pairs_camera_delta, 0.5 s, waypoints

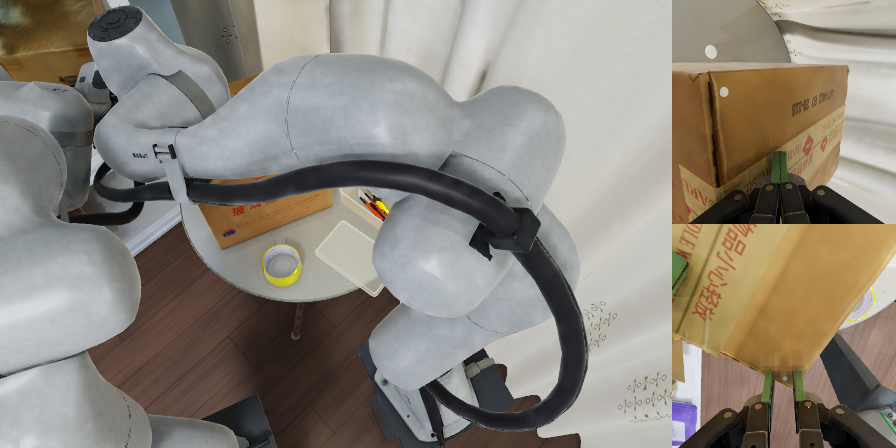R -261 -86 896, 1 45 89, 84 48 -25, 20. L -275 -195 959, 70 -8 71, 52 -62 -59, 0. Camera 1055, 0 -45 -89

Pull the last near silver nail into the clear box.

R: position x=+1 y=+6 z=+10 rotation rx=+0.2 ry=-0.1 rz=+0.1 grip=+1 | L: position x=-2 y=+9 z=+12 rotation rx=-0.9 ry=-1.1 rz=+0.6 grip=+1
